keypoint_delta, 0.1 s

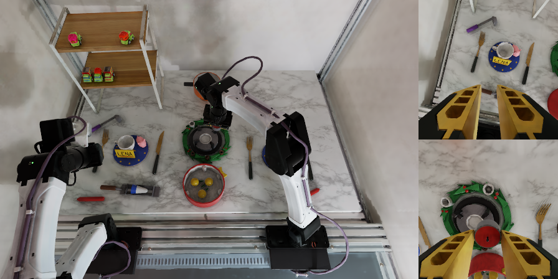R 37 744 498, 0 98 19, 98 4 -21, 37. L -352 650 326, -10 83 54, 98 0 19, 21. Camera 850, 1 86 50, 100 -1 0

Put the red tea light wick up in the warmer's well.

R469519497515504491503499494 L500500500505500501496500499
